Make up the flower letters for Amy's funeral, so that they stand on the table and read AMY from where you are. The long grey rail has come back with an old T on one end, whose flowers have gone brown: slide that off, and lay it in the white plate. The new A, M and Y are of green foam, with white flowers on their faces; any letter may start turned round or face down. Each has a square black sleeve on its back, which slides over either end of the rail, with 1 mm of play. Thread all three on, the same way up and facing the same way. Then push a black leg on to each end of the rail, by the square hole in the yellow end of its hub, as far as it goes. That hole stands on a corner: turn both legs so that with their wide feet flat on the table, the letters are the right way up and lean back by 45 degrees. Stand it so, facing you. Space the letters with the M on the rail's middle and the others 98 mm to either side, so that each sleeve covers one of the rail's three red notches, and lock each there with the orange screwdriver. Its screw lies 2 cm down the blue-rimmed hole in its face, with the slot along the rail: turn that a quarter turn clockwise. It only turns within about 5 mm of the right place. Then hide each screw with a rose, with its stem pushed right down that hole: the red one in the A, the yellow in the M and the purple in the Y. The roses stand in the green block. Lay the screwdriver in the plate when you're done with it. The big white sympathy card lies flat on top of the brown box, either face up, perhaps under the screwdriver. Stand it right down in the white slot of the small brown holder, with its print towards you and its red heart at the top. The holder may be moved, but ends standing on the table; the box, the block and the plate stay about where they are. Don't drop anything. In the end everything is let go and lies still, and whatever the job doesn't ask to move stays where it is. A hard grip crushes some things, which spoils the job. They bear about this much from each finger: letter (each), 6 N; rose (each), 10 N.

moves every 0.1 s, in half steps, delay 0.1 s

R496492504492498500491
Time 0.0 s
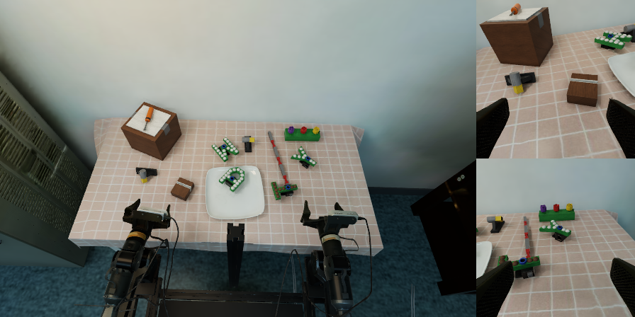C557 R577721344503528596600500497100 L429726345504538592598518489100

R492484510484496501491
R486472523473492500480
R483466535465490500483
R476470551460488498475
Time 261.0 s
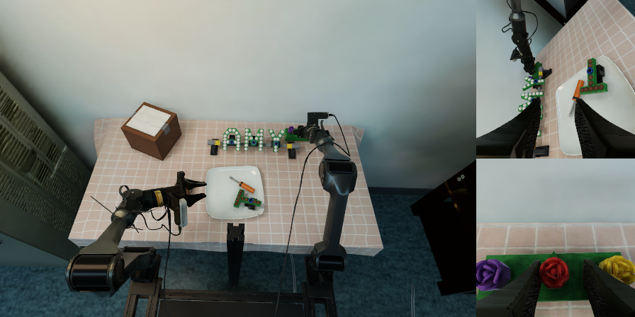C557 R583749446501571570600498501033 L479707351587531539499580440034

R491498502501500501491
R493498501
R494498500
R494498500
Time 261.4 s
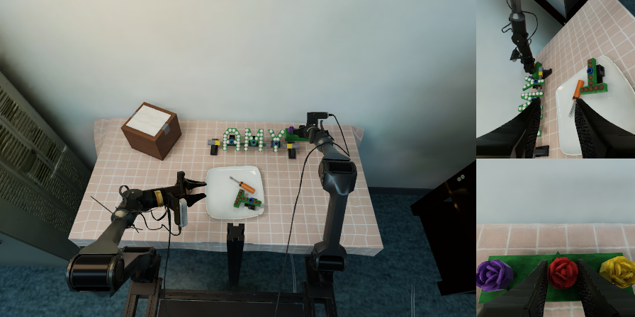C557 R583749446501571571600498500028 L479707351587531539499580440034

R494500500500500500506
R496500501
R496500501
R496500501
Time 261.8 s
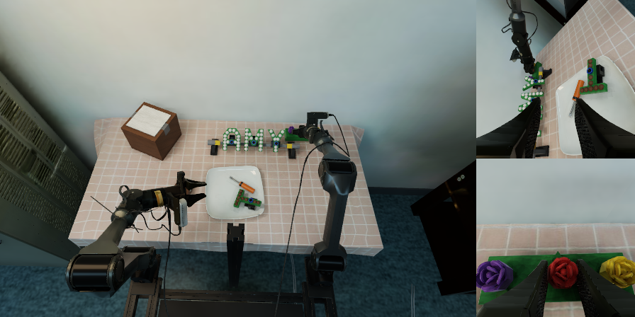C557 R583749446501571571600498500028 L479707351587531539499580440034

R496498501
R496498501
hold
hold
R497500500500500500508
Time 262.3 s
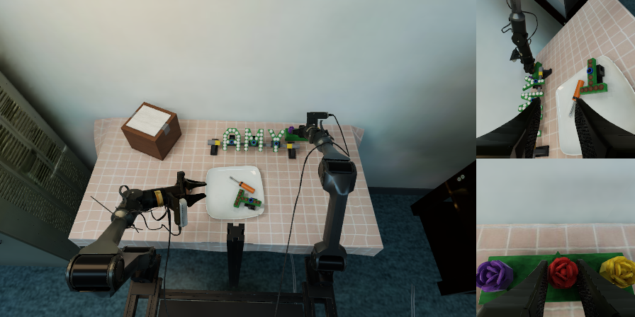C557 R582749446501571571600498500028 L479707351587531539499580440034

hold
hold
hold
hold
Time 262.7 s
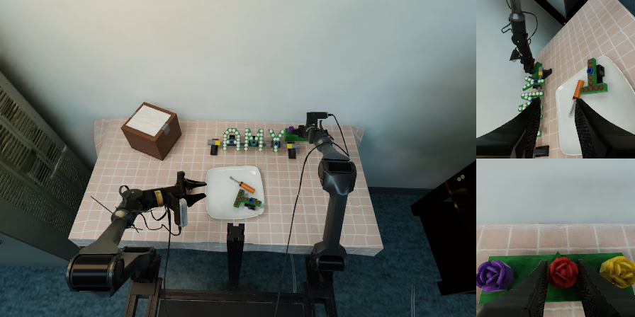C557 R582748446501571571600498500028 L479707351587531539499580440034

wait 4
R494492500497500500500
R492482500
R493464498
R497446500
R500424500499498499500
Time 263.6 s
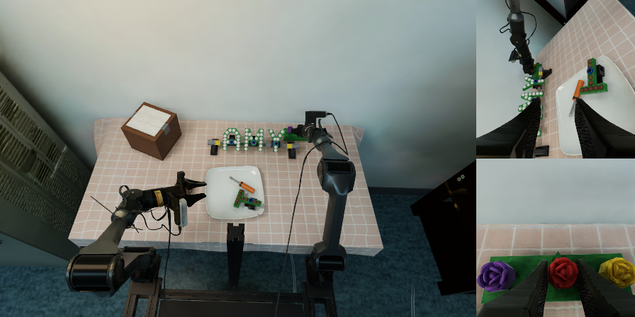C557 R580746446501572570600498501027 L479707351587531539499580440034

R500410500502498496500
R471406504514482479500
R439406510524468464500
R400408510536452451500
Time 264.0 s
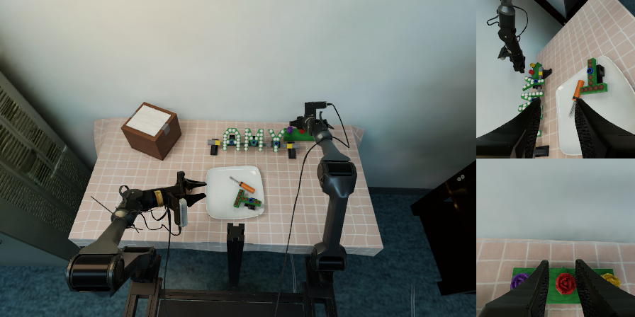C557 R572729449500565576598486512027 L479707351587531539499580440034

R375410506543442447500
R363416495546438450500
R359420485546438453500
R360426471544440460500
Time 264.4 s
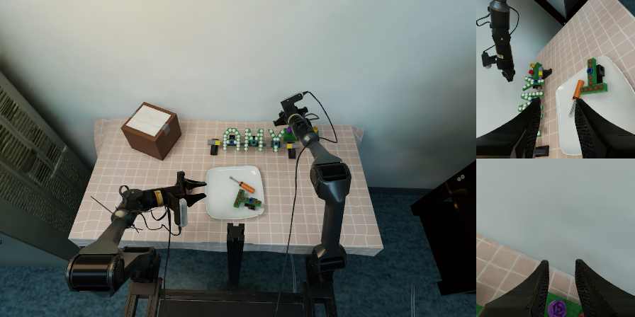C557 R550718450486549586584459536027 L479707351587531539499580440034

R360430460543440464500
R361446446540440466500
R361458434537440469500
R372502422525442471500
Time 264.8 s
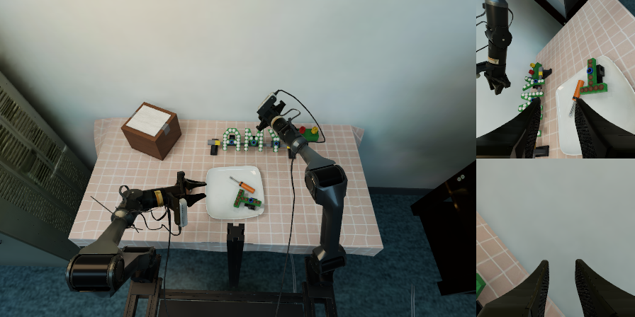C557 R520708442459533585554434552027 L479707351587531539499580440034

R383540417517446474500
R405580414504452475500
R420604413497456476500
R443610422491464481500
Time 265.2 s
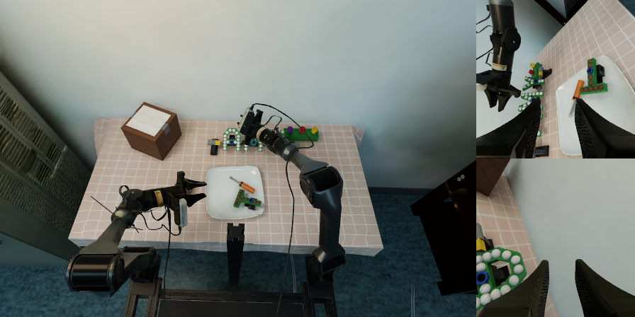C557 R501719426440537571529427562027 L479707351587531539499580440034

R458610427489468483500
R476588447491476487500
R486566461493484490500
R499548493496492493500
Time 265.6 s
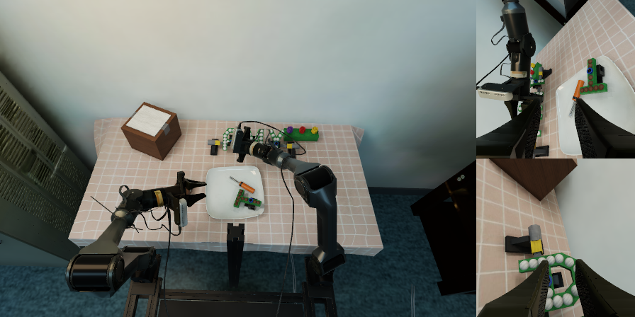C557 R494732417433544559514429569027 L479707351587531539499580440034

R508542515
R513530520
R513516518
R515504513
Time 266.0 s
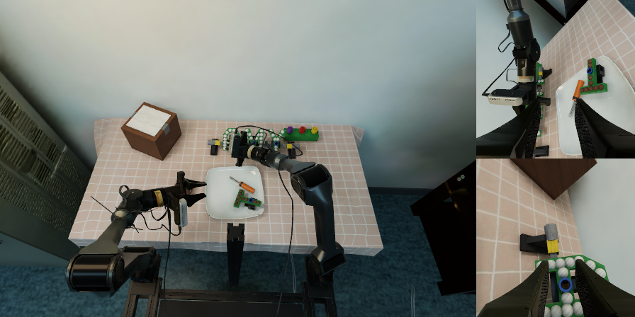C557 R493736417432546557511429570027 L479707351587531539499580440034

R516502512
R518502514
R516502512
R515502511
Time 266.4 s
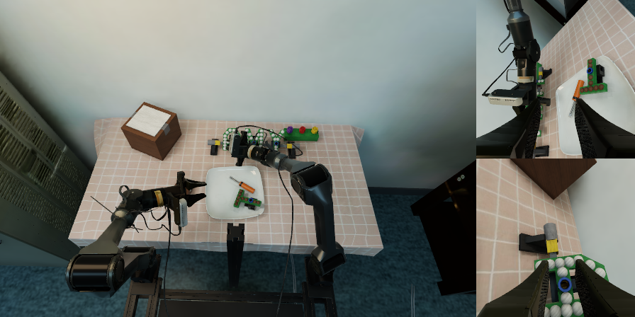C557 R494736417432545558512429570027 L479707351587531539499580440034

R508502506
R506502503
hold
hold
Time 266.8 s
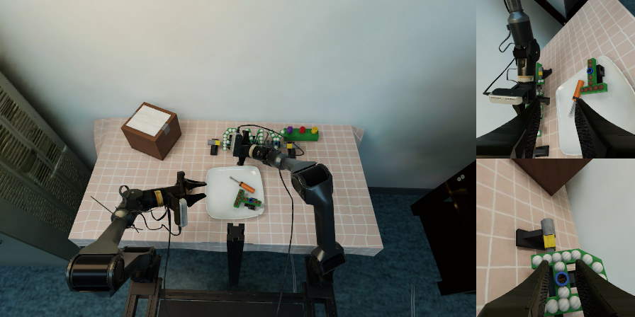C557 R495736418433545559513429569027 L479707351587531539499580440034

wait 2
R518488484
R537478466
R574454484500514506514
R601430510502526514500
R625418551503540521496
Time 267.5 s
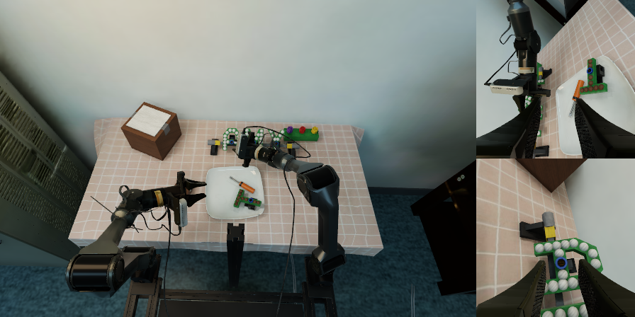C557 R507730418436543564520429568037 L479707351587531539499580440034

R637416576502550528495
R645418582500556533500
R646416580501558534500
R654414574503558536505
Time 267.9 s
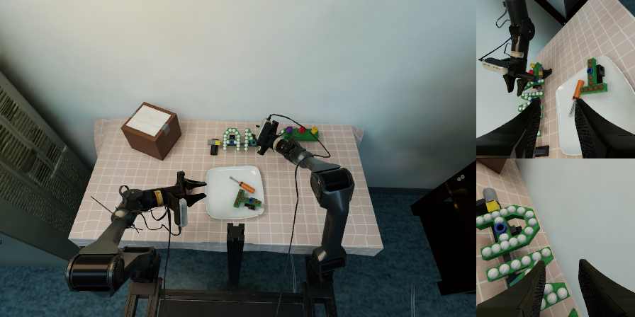C557 R531718431452533581549434556035 L479707351587531539499580440034

R660416565503556536505
R667432553500560541508
R675446543495562545506
R656510520479564557500
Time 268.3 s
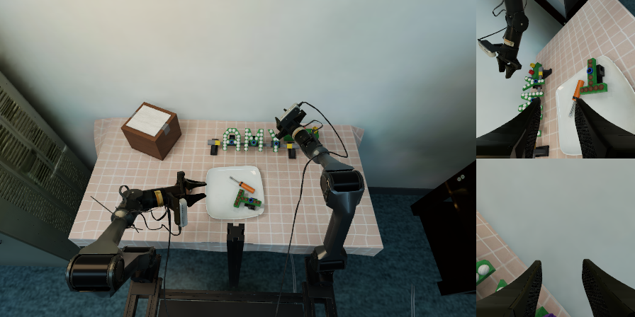C557 R555709440472526592574444538043 L479707351587531539499580440034

R639570501466564566500
R602620478457560569500
R573658461450556567500
R549648456454544553500
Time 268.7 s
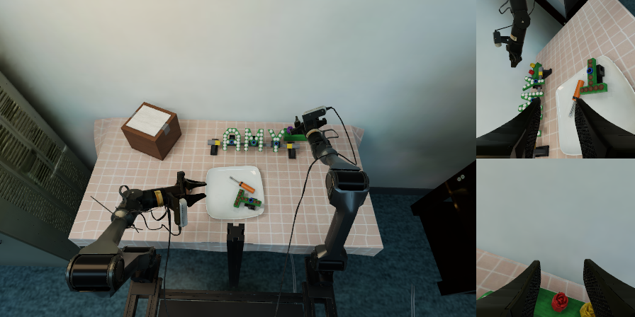C557 R575723438493537593597480515043 L479707351587531539499580440034

R534620458463536542500
R520570471476522524500
R509534483488512514500
R505516490494506505500
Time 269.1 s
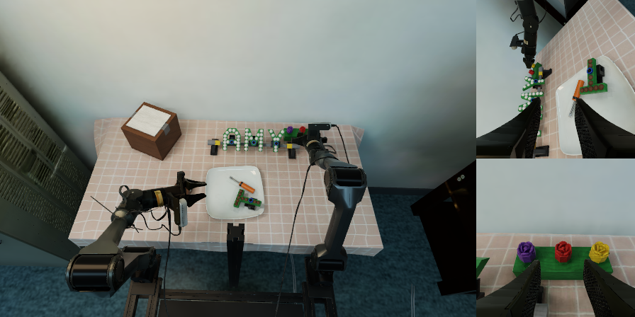C557 R578736433500549587600497502043 L479707351587531539499580440034

R502514490496504504500
R502514490494502503500
R500512492
R500508494
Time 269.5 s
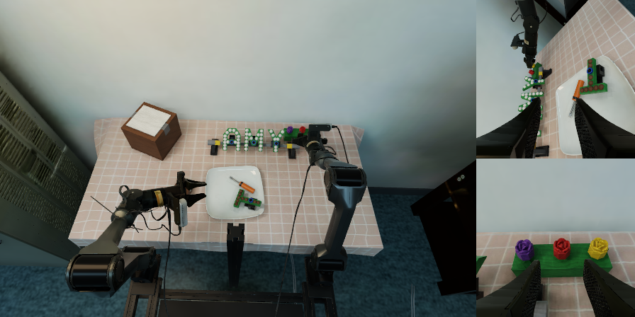C557 R579737433500550587600498501043 L479707351587531539499580440034

R500508494
R500506497
hold
hold
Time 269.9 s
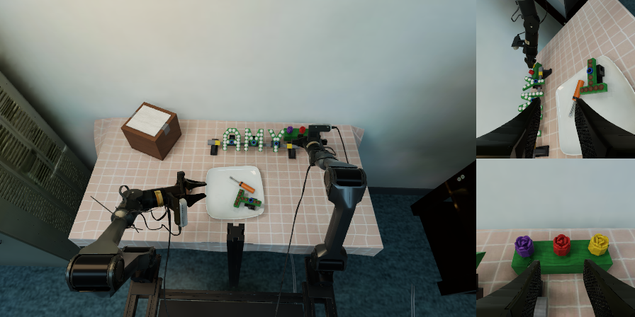C557 R579738432500551586600499501043 L479707351587531539499580440034

hold
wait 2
R500510524503498500500
R501520548504496499500
R500524565506496497500
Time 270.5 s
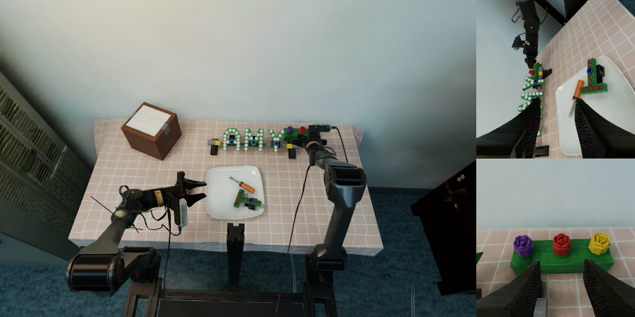C557 R579741435500551586600499501043 L479707351587531539499580440034

R500522571509494498500
R500518562507494496500
R499514552506496497500
R498506540504498499496
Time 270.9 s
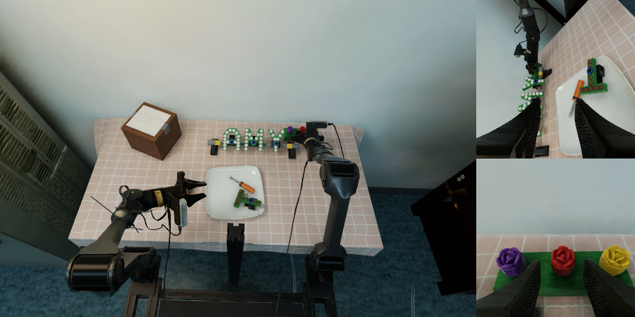C557 R579746446498549587600499502043 L479707351587531539499580440034

R499504531
R496500520
R495498510
R496494504
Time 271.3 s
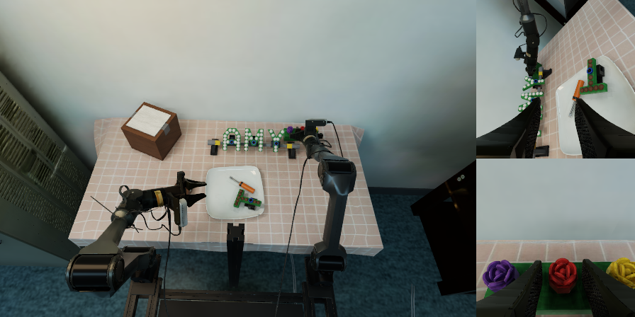C557 R579747448499549587600499502040 L479707351587531539499580440034

R496494504
R496494504
R496494504
R496494504
R496496504
R497498503
hold
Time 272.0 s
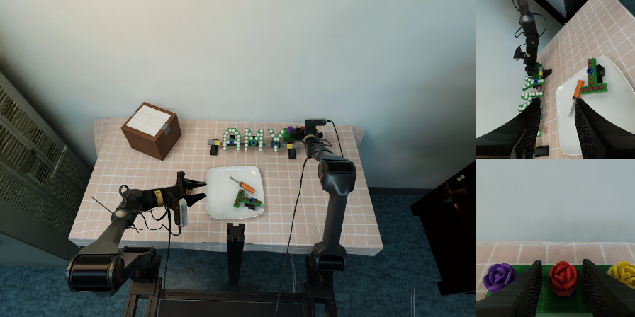C557 R579746449499549587600498503040 L479707351587531539499580440034

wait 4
R503500497499498501500
R506502497
R503504497497496503500
R506504495497494503500
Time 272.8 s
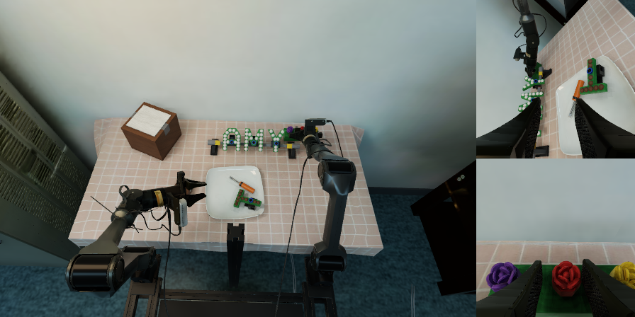C557 R579747448496549587600499505040 L479707351587531539499580440034

R507504496
R506502497
R504500499500500500484
R504500499500502500484
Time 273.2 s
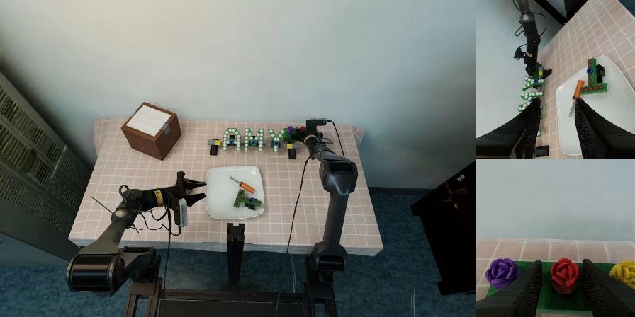C557 R579747448494550586600500507029 L479707351587531539499580440034

R506500500500502500492
R504500499
hold
hold
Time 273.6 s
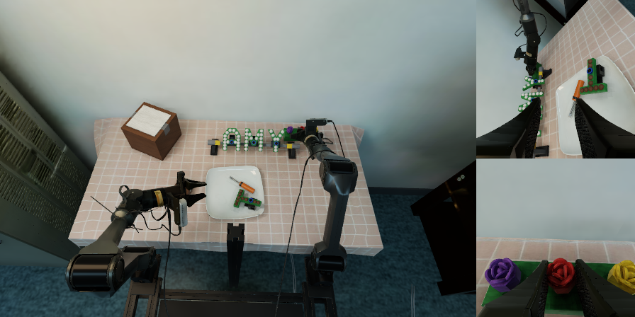C557 R579747448494550586600500507027 L479707351587531539499580440034

hold
hold
hold
hold
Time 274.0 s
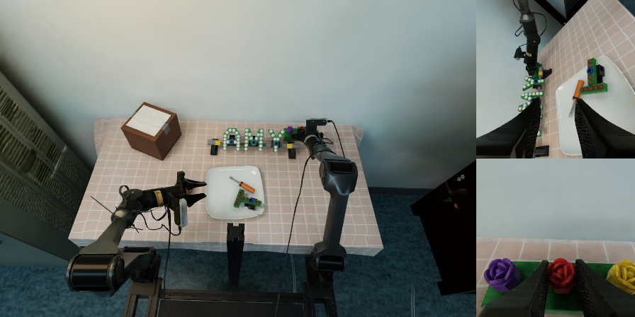C557 R579747448494550587600500507027 L479707351587531539499580440034

R501488499
R500474500503500500500
R500462500
R501450501
R499436501
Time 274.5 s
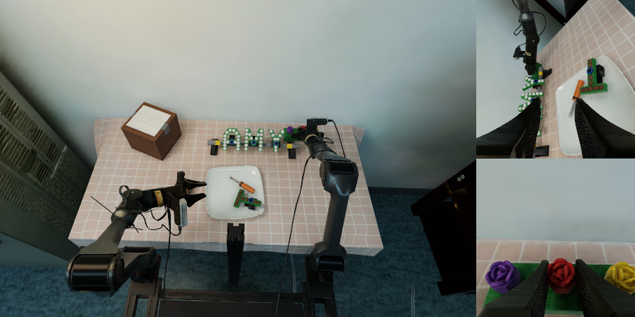C557 R579745448495550586600500506026 L479707351587531539499580440034

R497426503
R481408509509492495500
R468394516515486489500
R440378520524474481500
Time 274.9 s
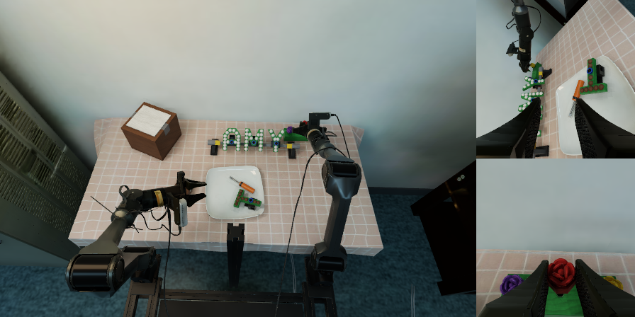C557 R579734449494548587600498508026 L479707351587531539499580440034

R417368522532464476500
R390360516540456469500
R374354510547450468500
R364350499550448465500
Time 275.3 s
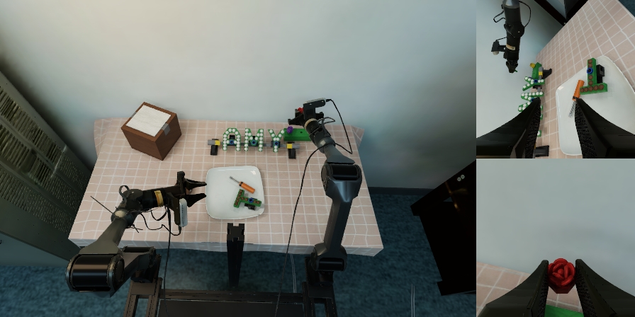C557 R566715453482534592595481525026 L479707351587531539499580440034

R360350489553448466500
R351366473553446463500
R345380460553444460500
R341440447543440458500
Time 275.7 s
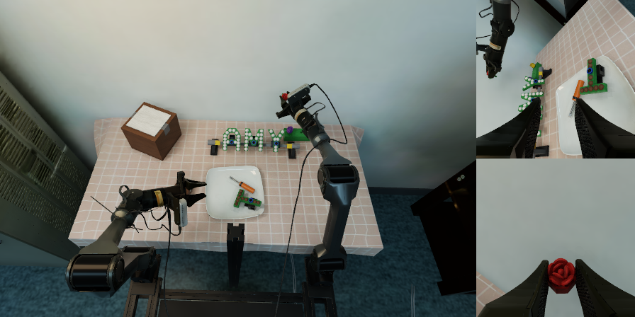C557 R545694452461516591579455542026 L479707351587531539499580440034

R339494439533440459500
R353552434520444463500
R366594430509448465500
R382624427501450469500
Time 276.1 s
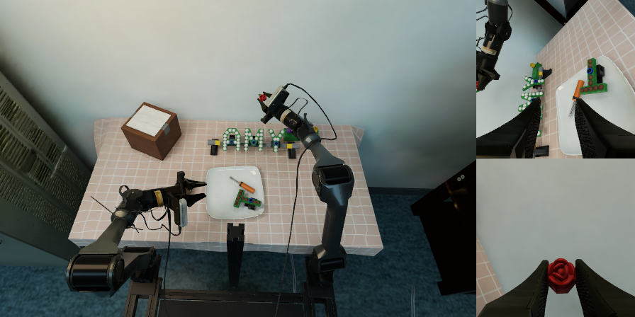C557 R521697443437515577551434554026 L479707351587531539499580440034

R390632421498450472500
R396626410498450474500
R400620402498448477500
R412606404498452483500
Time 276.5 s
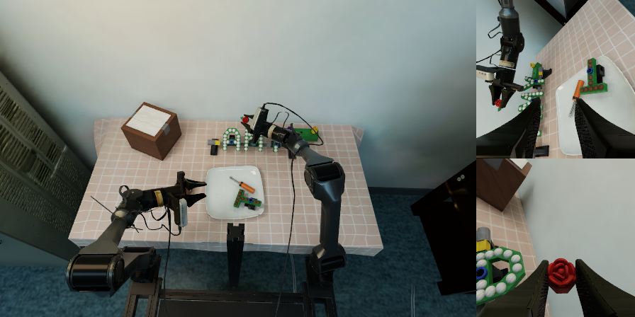C557 R505719430423527558525429566026 L479707351587531539499580440034

R424592407498456486500
R444568427499466490500
R459550443499474493500
R474538475497482497500
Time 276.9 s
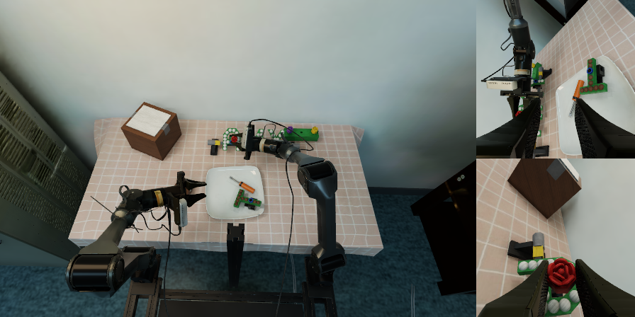C557 R496731418416533543507428569026 L479707351587531539499580440034

R482534498499488499500
R486522502499492501500
R489508499
R489498494
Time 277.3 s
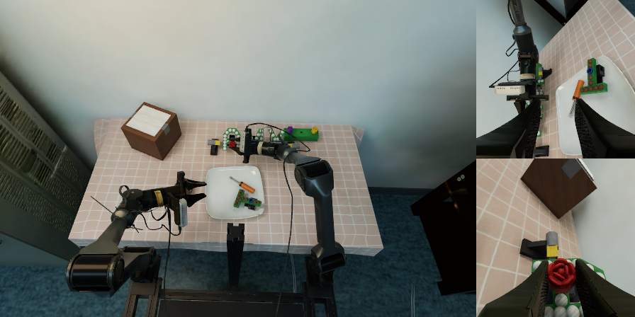C557 R494737418415534539503429570026 L479707351587531539499580440034

R490494492
R490496492
R490496492
R492496494
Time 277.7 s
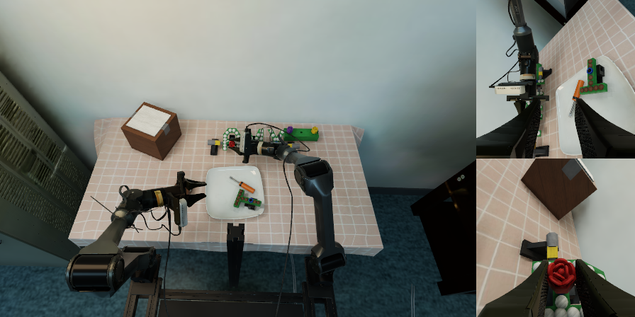C557 R494736418414533538503428570026 L479707351587531539499580440034

R494500497
R497502497
hold
hold
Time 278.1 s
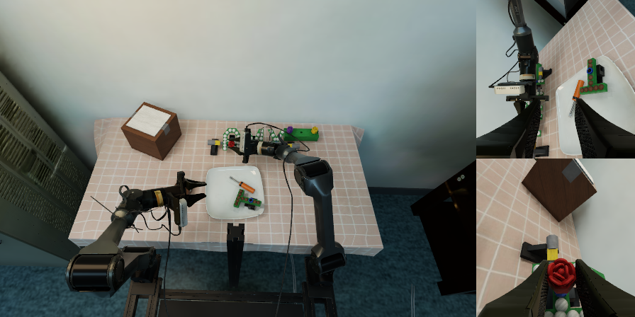C557 R493736418414533538503429570026 L479707351587531539499580440034

hold
R500504503
R500508506
R500510508499500501500
R499510511
R499508511
R501508513499502501500
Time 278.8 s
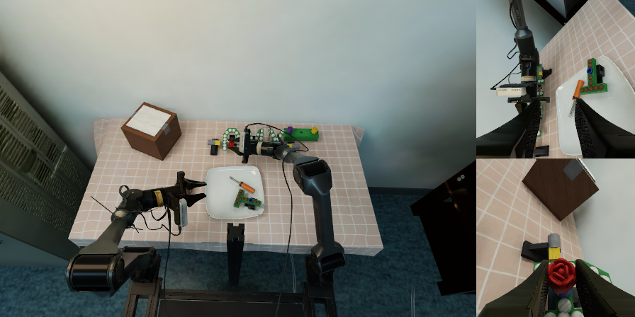C557 R493737419413533537503429570026 L479707351587531539499580440034

R502508509
R503510506
R504510504
R505510506
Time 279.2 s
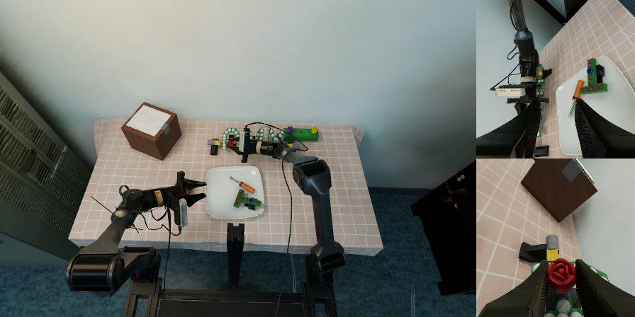C557 R492737419413532537504429570026 L479707351587531539499580440034

R505510506
R505510506
R504510504
R504508504
R504508504
R503508503
R503506503
R501496501
R500496500
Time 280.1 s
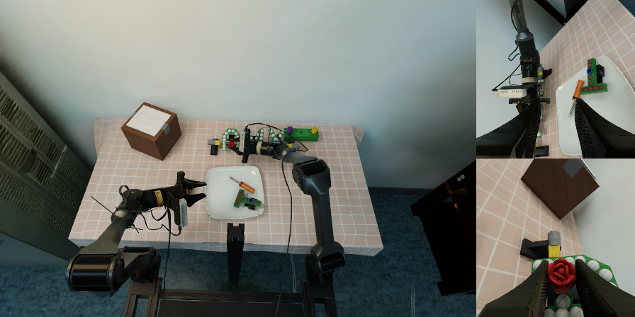C557 R493739420413533537504430571026 L479707351587531539499580440034

R499496499
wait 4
R498500504
R500502508
R499504511
R498506513501500501500
R500504508
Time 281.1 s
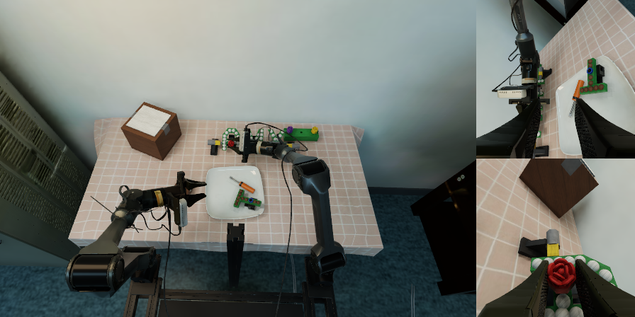C557 R493740421414533538505430571026 L479707351587531539499580440034

R498502504
hold
hold
R500502506
R498502507
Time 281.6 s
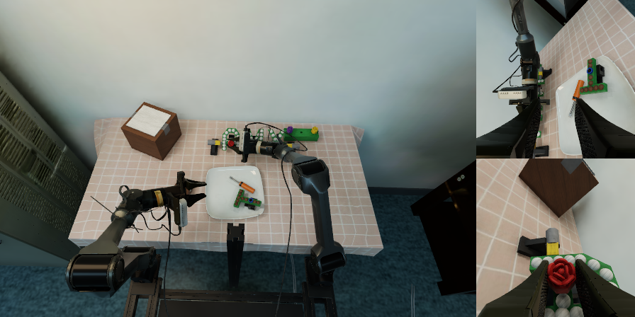C557 R493740422414533538505430571026 L479707351587531539499580440034

R498502504
hold
hold
hold
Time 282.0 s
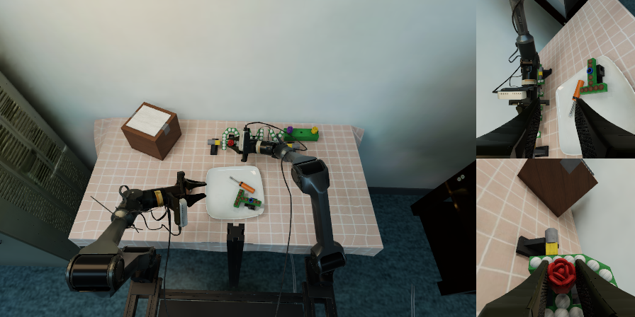C557 R493740422413532538505429571026 L479707351587531539499580440034

hold
hold
hold
hold
R500502500500500500518
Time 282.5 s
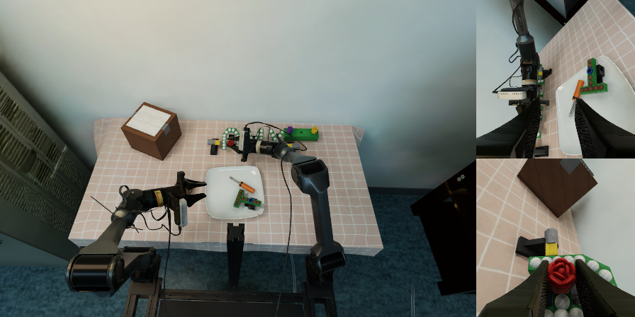C557 R493740422413532538505429571030 L479707351587531539499580440034

R500502500500500500518
R500498500501500501509
R501492501
R500492500
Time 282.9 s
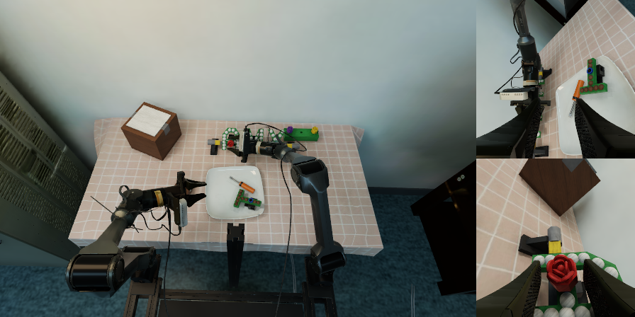C557 R493741422413533538505430571043 L479707351587531539499580440034

R500492500
R500494500
R499494499
R520488490
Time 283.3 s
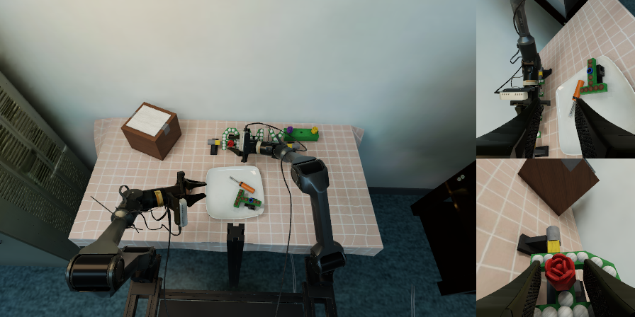C557 R493741423413532538505430571043 L479707351587531539499580440034

R541482479
R569464483500504500500
R585448490503510500500
R589424530504526502500
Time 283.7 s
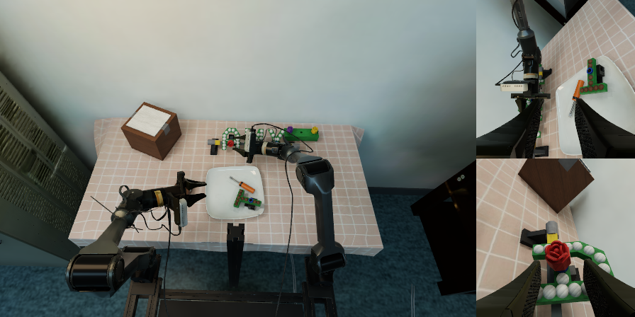C557 R503737421415532541508430571043 L479707351587531539499580440034

R586406565504538504500
R582394587502550509500
R586386597501556513500
R593378593499558517500
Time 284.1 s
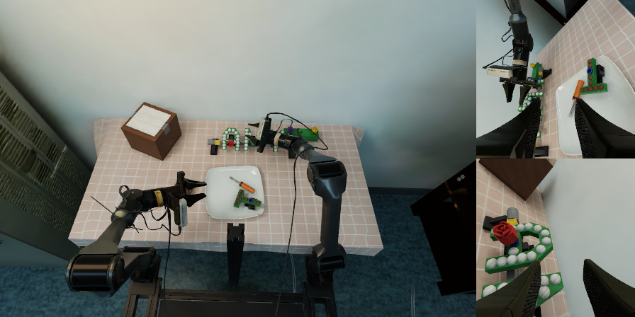C557 R517721433426528561527429565043 L479707351587531539499580440034

R597372585498558521500
R604370573499558525500
R608368562499558528500
R625388551491564535500
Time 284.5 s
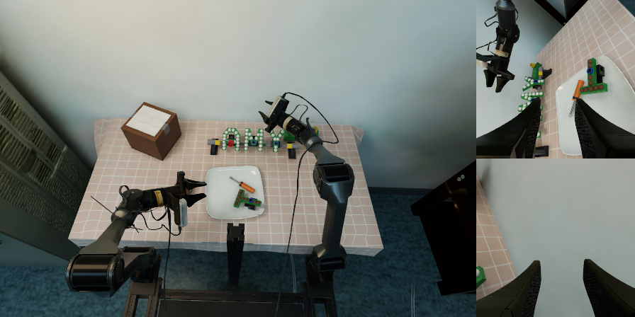C557 R536699448449519584558435550043 L479707351587531539499580440034

R640406543484568542500
R646478529468572545500
R646542518458572546500
R636596501450568543500
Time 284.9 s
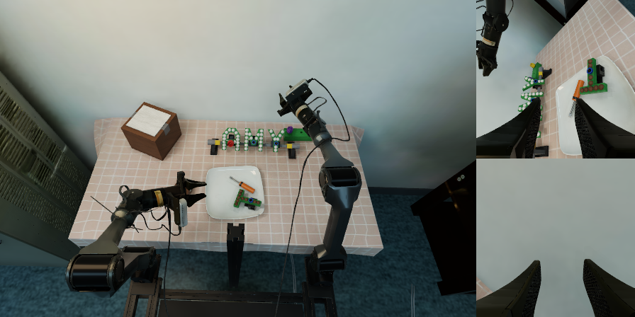C557 R560696453480525595586459529043 L479707351587531539499580440034

R627624485446564541500
R615636466446562541500
R608642455447562540500
R597642444449560536500
